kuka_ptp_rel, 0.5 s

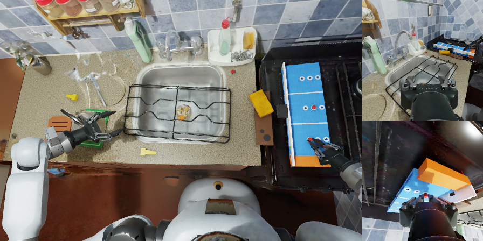R joints -51 -27 -41 129 -111 -15 -1, 320 -363 425, 66 32 -68, -49 87 -7, 14. L joints 149 -27 -111 -106 -59 13 66, 363 370 605, 51 -72 -47, -82 -57 0, 76. Camera 148 7 1363, 26 16 -95, 3 -99 -16

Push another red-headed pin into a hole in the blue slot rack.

R: PTP_REL {A1 0.08, A2 -0.16, A3 0.38, A4 0.08, A5 0.56, A6 0.59, A7 0.20}
R: GRIP(27.2)
L: GRIP(76.9)
